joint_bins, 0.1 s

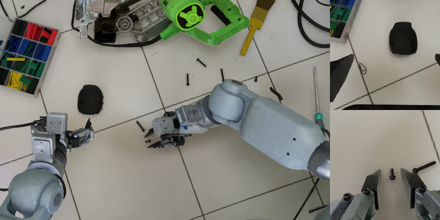R joints -50 60 -17 68 -6 1 -47, 339 -41 15, 4 67 -74, 100 -6 0, 28. L joints 62 -49 13 -101 -45 28 -20, 441 129 132, 62 -27 -74, -40 -92 0, 101. Camera 119 -9 1330, 21 -7 -97, -33 -94 0

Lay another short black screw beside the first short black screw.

128 128 128 127 128 129 129 0 128 128 128 128 128 128 128 255
